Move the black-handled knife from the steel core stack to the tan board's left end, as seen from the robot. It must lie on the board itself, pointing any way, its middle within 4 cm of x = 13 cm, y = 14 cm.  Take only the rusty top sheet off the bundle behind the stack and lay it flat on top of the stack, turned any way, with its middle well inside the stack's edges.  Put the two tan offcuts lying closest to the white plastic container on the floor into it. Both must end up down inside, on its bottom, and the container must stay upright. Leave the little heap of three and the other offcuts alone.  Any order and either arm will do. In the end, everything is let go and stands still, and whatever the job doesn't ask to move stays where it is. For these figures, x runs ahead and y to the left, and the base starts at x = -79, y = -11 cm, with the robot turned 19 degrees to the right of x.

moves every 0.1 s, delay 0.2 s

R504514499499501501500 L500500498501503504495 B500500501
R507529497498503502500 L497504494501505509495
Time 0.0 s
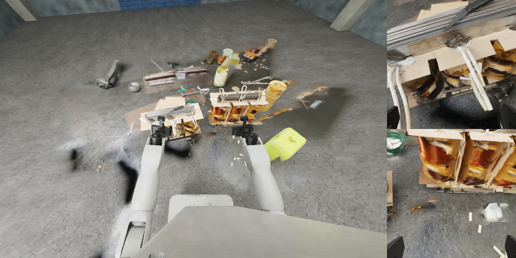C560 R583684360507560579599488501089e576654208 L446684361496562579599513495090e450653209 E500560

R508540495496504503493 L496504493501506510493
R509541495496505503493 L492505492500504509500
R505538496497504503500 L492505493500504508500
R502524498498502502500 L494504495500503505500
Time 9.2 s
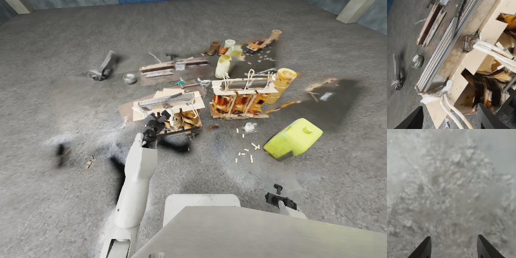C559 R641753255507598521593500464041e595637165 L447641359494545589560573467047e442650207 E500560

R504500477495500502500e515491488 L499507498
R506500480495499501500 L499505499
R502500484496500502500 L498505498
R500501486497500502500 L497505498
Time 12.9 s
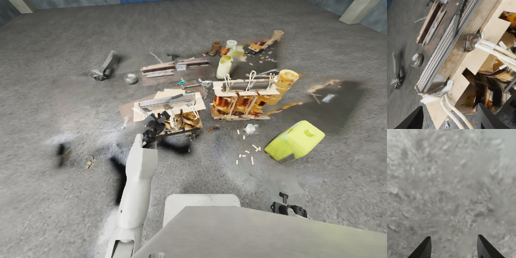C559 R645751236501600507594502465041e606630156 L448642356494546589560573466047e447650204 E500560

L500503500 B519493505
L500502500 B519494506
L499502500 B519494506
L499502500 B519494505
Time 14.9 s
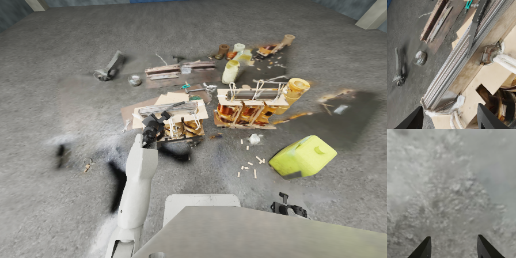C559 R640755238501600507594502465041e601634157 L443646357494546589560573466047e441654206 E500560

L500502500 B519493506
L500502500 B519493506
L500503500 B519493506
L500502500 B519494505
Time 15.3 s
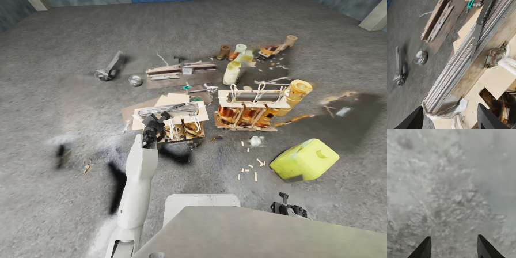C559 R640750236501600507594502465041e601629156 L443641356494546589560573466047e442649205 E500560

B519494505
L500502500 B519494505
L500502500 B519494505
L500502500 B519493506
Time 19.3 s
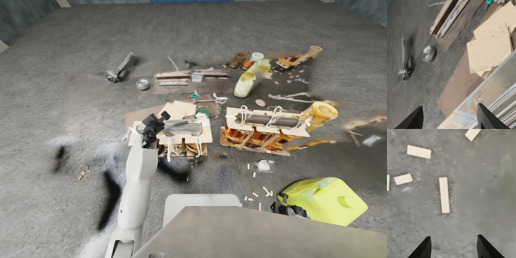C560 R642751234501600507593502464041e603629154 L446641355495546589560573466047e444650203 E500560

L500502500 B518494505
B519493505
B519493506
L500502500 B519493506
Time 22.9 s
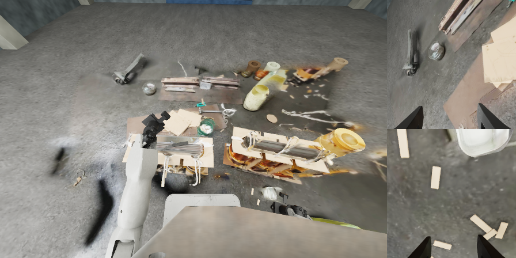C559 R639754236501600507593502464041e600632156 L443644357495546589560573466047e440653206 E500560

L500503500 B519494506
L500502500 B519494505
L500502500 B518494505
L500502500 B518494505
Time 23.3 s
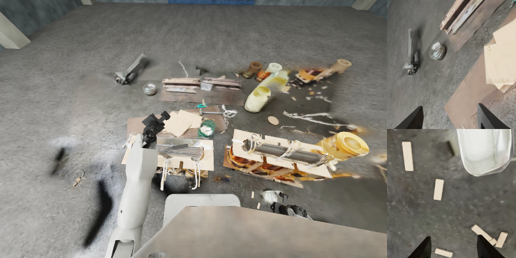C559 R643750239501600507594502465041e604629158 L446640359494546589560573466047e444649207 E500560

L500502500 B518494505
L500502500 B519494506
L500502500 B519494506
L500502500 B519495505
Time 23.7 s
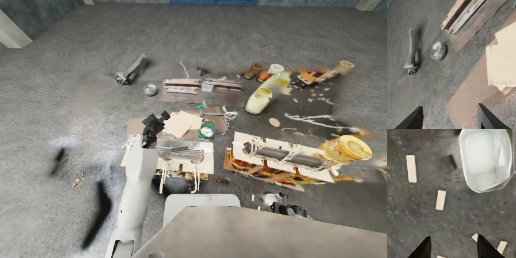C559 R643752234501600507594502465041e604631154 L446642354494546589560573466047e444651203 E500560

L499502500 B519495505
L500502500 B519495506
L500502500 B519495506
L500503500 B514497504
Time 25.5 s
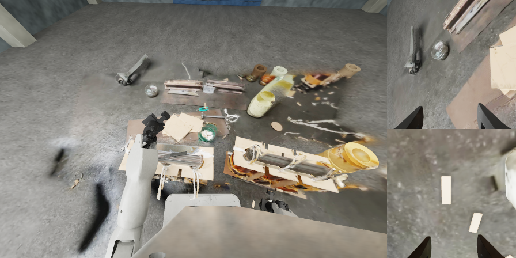C559 R627757238500600501593500463041e596631162 L444637355494546589560573466047e443645203 E500560

R490525508
R497523503e507507516
R499519502e509505513
R503513502
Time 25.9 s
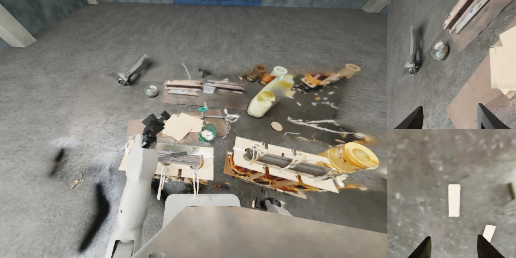C559 R622766240500600500592499461041e594635169 L444637355494546589560573466047e443645203 E500560

R506510504
R504509504
R502509504
R501510503
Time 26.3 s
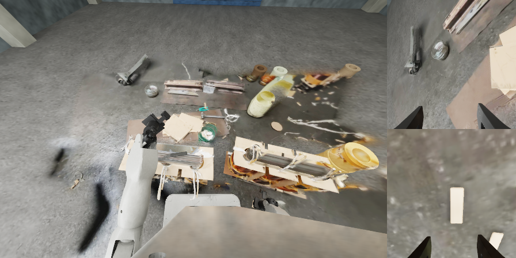C559 R622771240501600499592499461041e595636172 L444637355494546589560573466047e443645203 E500560

R501510502
R501510502e507503507
R501506503e508501505
R504503503
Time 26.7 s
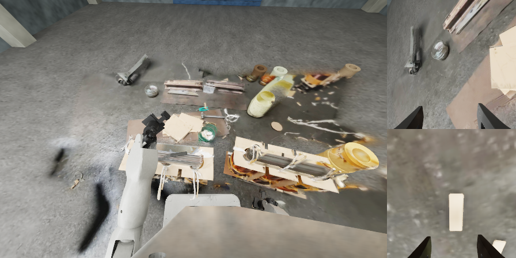C559 R622774240500600499592499461041e595637175 L444637355494546589560573466047e443645203 E500560

R506501502
R504501503
R502502502
R501502502
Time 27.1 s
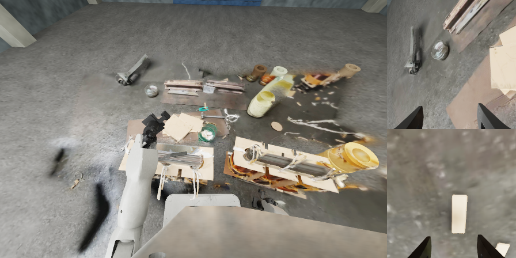C559 R622775240500600499592500462041e597637176 L444637355494546589560573466047e443645203 E500560

R501502502
R501502502
R501502502
R501502502
R501502501
R501502501
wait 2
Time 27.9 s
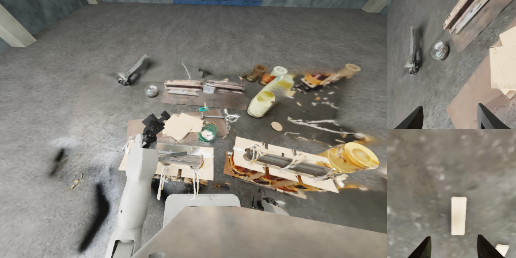C559 R622775240500600500592499461041e597637176 L444637355494546589560573466047e443645203 E500560

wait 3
R501508500
R503514500
R504516502
R503516503
R502514504
R501511502
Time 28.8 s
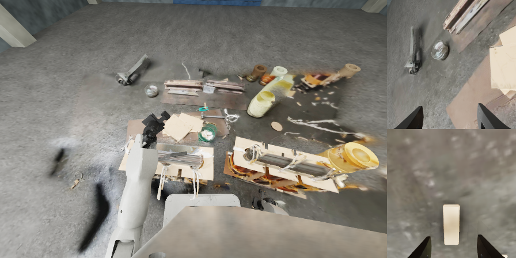C559 R624779240501600499592499461041e597638180 L444637355494546589560573466047e443645203 E500560

R500508501
R499507500
R499506500
R498505500
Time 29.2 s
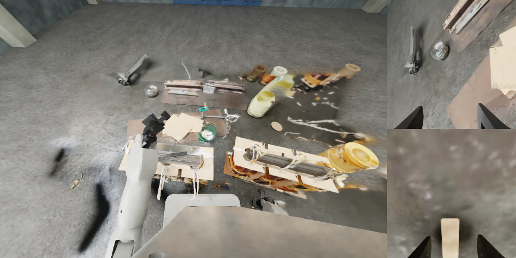C559 R625782241501600500592499461041e597639184 L444637355494546589560573466047e443645203 E500560

R498504501
R498504500
R498504500
R498505499
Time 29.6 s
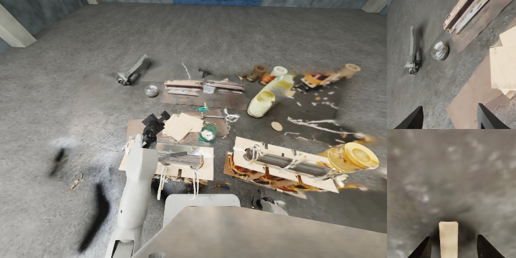C559 R625783241501600500592499461041e597640185 L444637355494546589560573466047e443645203 E500560

R498505500
R498504500
R498503501500500500495
R498503500500500500495
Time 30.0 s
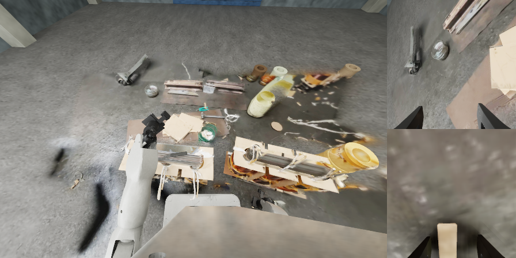C559 R625784241501600499592498461041e597640186 L444637355494546589560573466047e443645203 E500560

R498503500500500500494
R498502500500500500494
R498502500500500500494
R498503499500499500494
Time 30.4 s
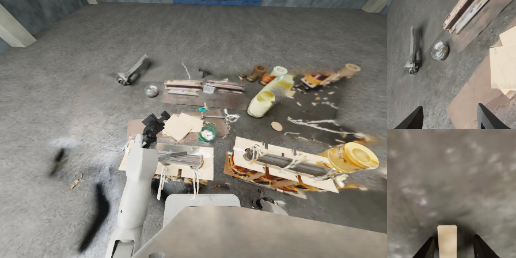C559 R625784241501600500592498461033e597640186 L444637355494546589560573466047e443645203 E500560

R498503498500499501494
R499502500500500501494
R498502500500500500494
R498503499500500500494
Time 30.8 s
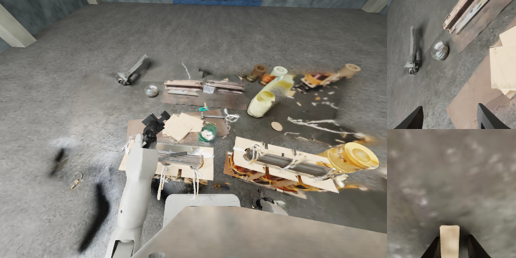C559 R625784241501600500592499461023e597640186 L444637355494546589560573466047e443645203 E500560

R498503499500500500494
R499502499500500500494
R498502500500500500494
R498502499500500500495
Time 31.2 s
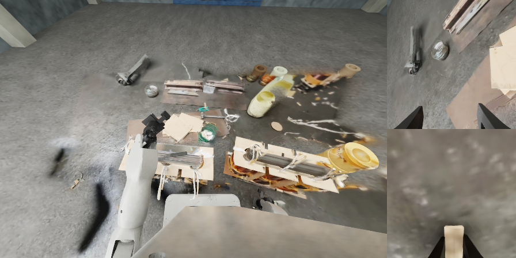C559 R625784241501600500592499461015e597640186 L444637355494546589560573466047e443645203 E500560

R499503498500500500495
R498491498500500501507
R498478499
R498462498
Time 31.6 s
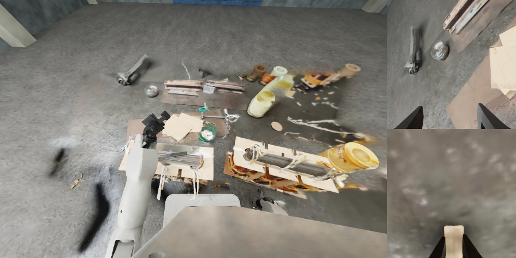C559 R625784241502600500592498461015e597639185 L444637355494546589560573466047e443645203 E500560

R499455489
R506455485498498499500e517479456
R511458486498496498500e523478463
R526475489498492496500
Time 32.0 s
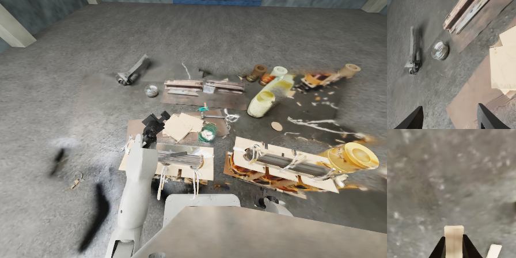C559 R624768243501600501592500460015e599635173 L444637355494546589560573466047e443645203 E500560

R537491489498490494500
R540500488498489494500
R536501491498490495500e533488506
R531502492498492495500
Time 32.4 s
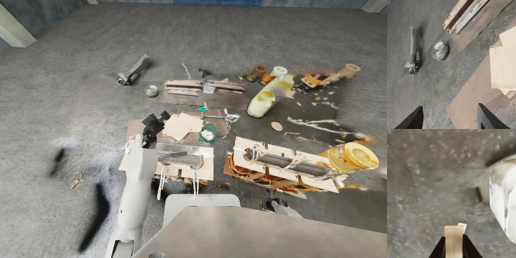C559 R634759239506600499595494470015e609628166 L444637355494546589560573466047e443645203 E500560

R528503492498493496500
R524502495499495497500
R515502496499496498500
R510503498500496498500
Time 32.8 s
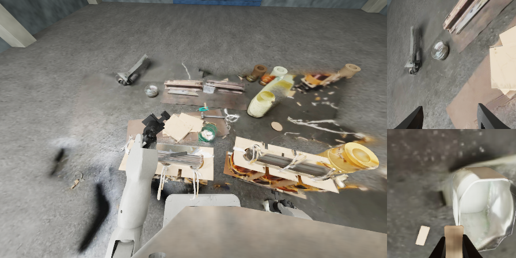C559 R646759237513599498597487480015e619624168 L444637355494546589560573466047e443645203 E500560

R508503499500497499500e512496504
R508503497500498499500e513496504
R510501498499497499500
R514500500500498498500
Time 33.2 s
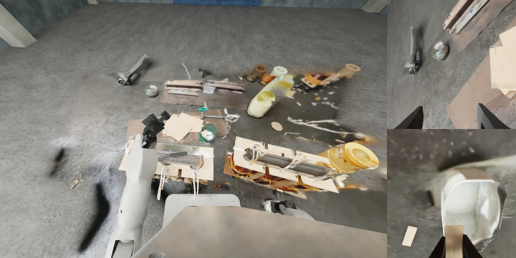C559 R648760235514599498598486485015e622623169 L444637355494546589560573466047e443645203 E500560

R511501500500498498500
R506503499500498499500
R502503499
R499503499
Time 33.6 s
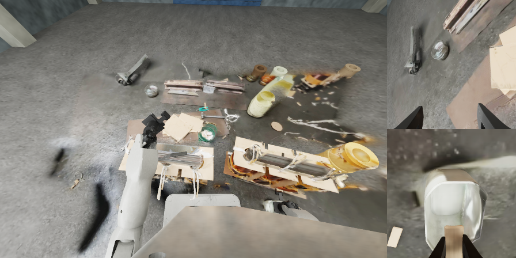C559 R654759235517599498598483487015e625621171 L444637355494546589560573466047e443645203 E500560

R498502499
R498502499
R499502499
R499503498499500500495
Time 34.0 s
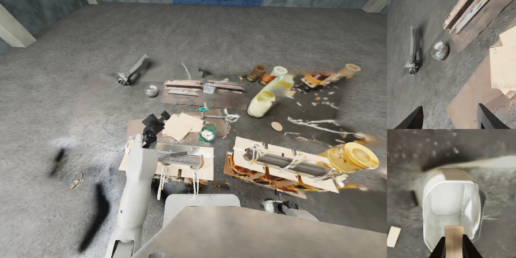C559 R654760235517599498598483488013e625621171 L444637355494546589560573466047e443645203 E500560

R499503498499500500495
R499502500500500500495
R500500500
R500500500
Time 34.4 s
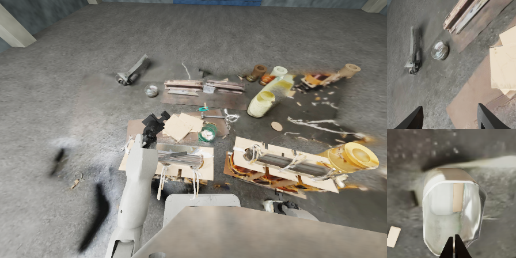C559 R654760235517599498598483488001e625621171 L444637355494546589560573466047e443645203 E500560

hold
R499502499
R499502498
R499502498
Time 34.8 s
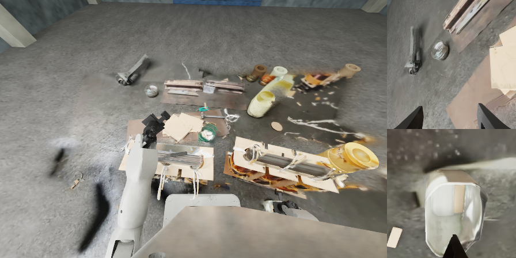C559 R653759236517599499598483488000e625621170 L444637355494546589560573466047e443645203 E500560

R489503492501505501509
R479503486503510503509
R468505478505514504517
R459508470505515506511
R469508475502510504507
R472506478503510504512
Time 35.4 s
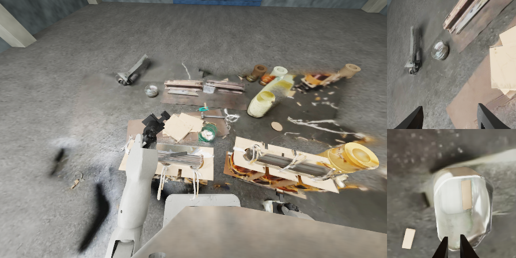C559 R648758233514599503596487474013e620622165 L444637355494546589560573466047e443645203 E500560

R473503482505513504511
R482501490505510502507
R479508484503510503511
R474514482504513504510
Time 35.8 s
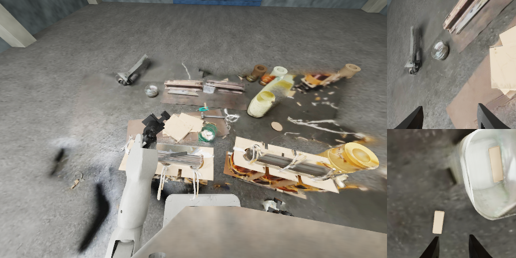C559 R638759227510599507591494459027e610622157 L444637355494546589560573466047e443645203 E500560

R479521485503510503506
R486525488500504501500
R493524493
R499517504
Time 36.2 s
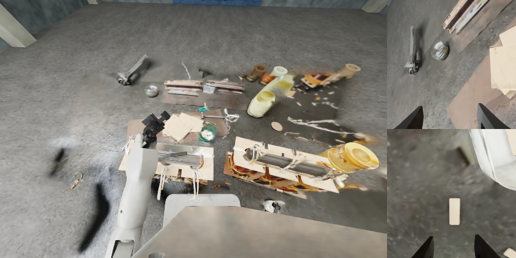C559 R630765220507599509585499447036e602624154 L444637355494546589560573466047e443645203 E500560

R501513508
R500512504
R500511501
R499510500
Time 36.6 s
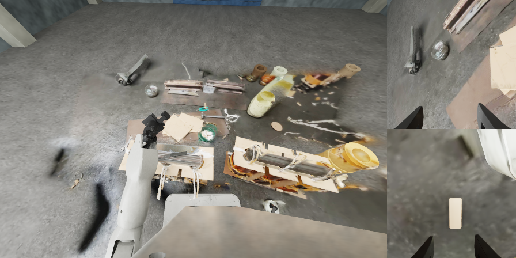C559 R629770220508599510585499447036e601627158 L444637355494546589560573466047e443645203 E500560

R499510502
R499510502
R499509502
R499506502
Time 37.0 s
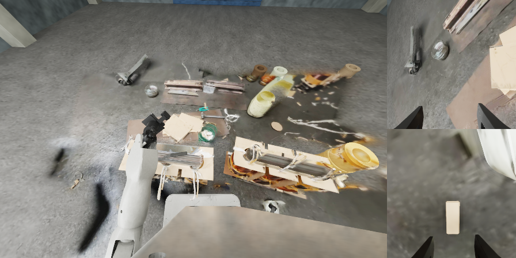C559 R630773220508599509585498447036e601629160 L444637355494546589560573466047e443645203 E500560

R499504502
R499502501
R499502501
R498502501
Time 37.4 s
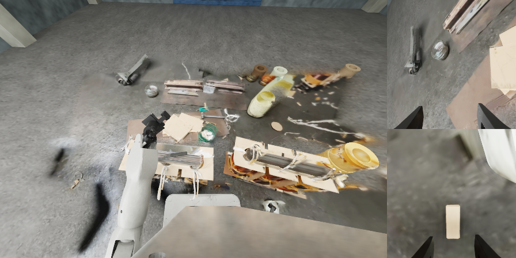C559 R630775220508599509585498447036e601630162 L444637355494546589560573466047e443645203 E500560

R499503500
R499503500
R498502500
R498502501
R499502501
R499503500
R499503500
R499502500
R499508501
R499515502500499501500
R499519503
R499518506
R500514506
R500511504
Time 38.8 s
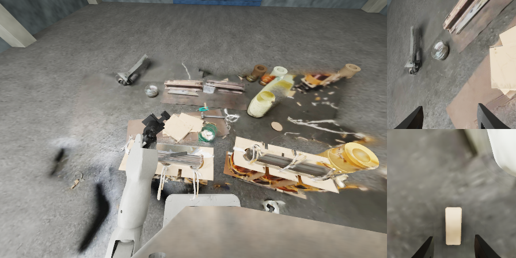C559 R630779220507599509585499447036e600632165 L444637355494546589560573466047e443645203 E500560

R498509502
R498508500
R498506501
R498505502
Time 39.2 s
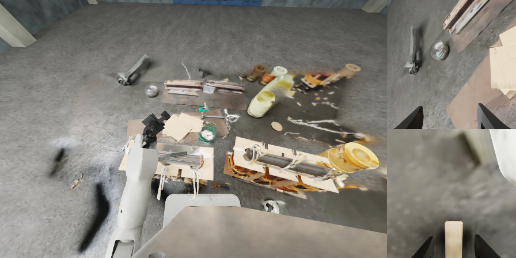C559 R630783221507599509585499447036e600634170 L444637355494546589560573466047e443645203 E500560

R499504502
R499504501
R498504501
R498505501
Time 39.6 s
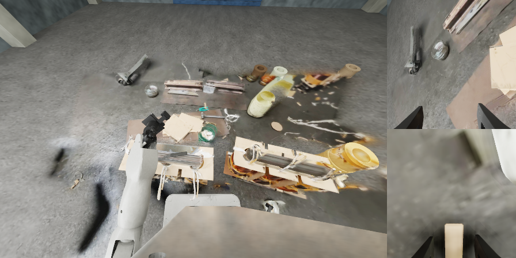C559 R630784221507599509585499447036e600634171 L444637355494546589560573466047e443645203 E500560

R498505501
R498505502
R498504502501499500495
R498503502501499500495
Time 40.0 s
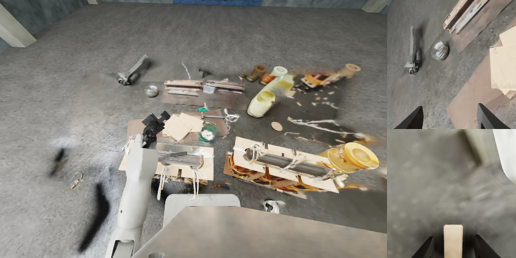C559 R630784220507599509585499447036e600634171 L444637355494546589560573466047e443645203 E500560

R498503502500500499494
R500504501500500499494
R500504501500500499494
R501503501500500499494
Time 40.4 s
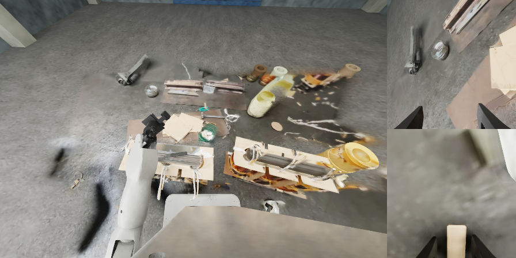C559 R630784221506599510585500448029e600634171 L444637355494546589560573466047e443645203 E500560

R502503500500500498494
R502503500500500498494
R503503499499500498494
R504503499499500498494
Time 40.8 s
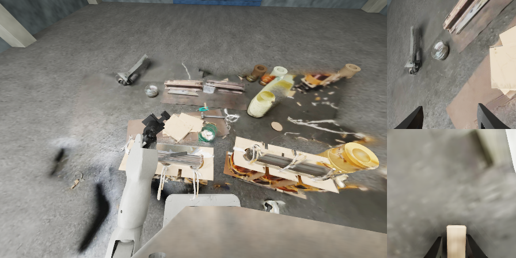C559 R629784221505599511585501448020e599634171 L444637355494546589560573466047e443645203 E500560

R504503498499500498494
R505503498499500498495
R505503497499500498495
R505503497499500498495
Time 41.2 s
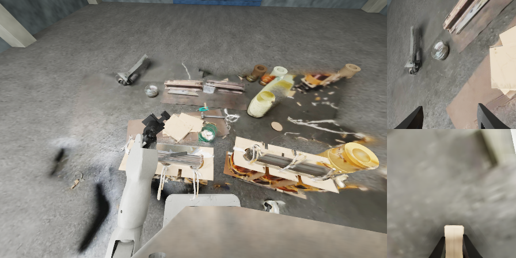C559 R628784222505599511585502448015e599635171 L444637355494546589560573466047e443645203 E500560

R504493498499500498507
R504482498
R500466498
R501458491
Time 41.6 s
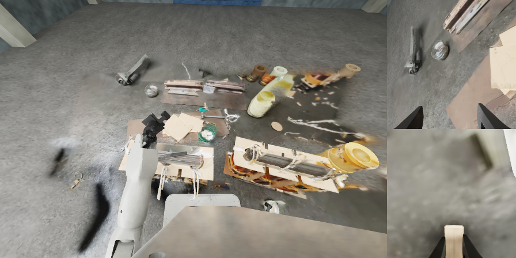C559 R629782223507599510585500448015e600633169 L444637355494546589560573466047e443645203 E500560

R503455490
R504457493
R513471501499494503500
R522484509499489506500e530490503
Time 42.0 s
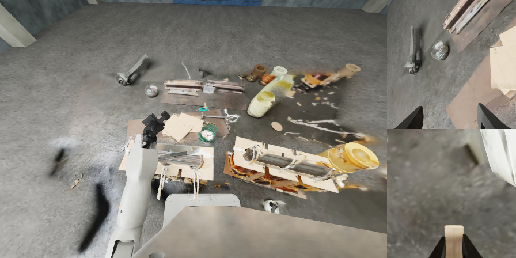C559 R629766223507599510585500448015e603626157 L444637355494546589560573466047e443645203 E500560

R538494514498487505500e540496520
R544498522498487504500
R535501520499490503500
R529501518499491503500
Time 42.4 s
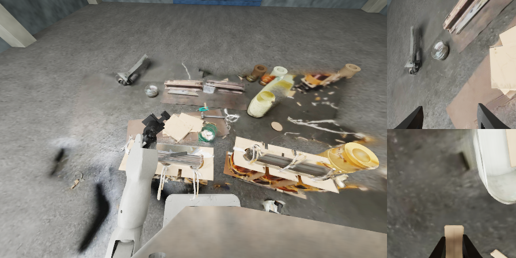C559 R637760224497600508591506459015e613621156 L444637355494546589560573466047e443645203 E500560

R522503513499492503500
R519504509498492503500
R519502509499494502500
R514501509500496501500
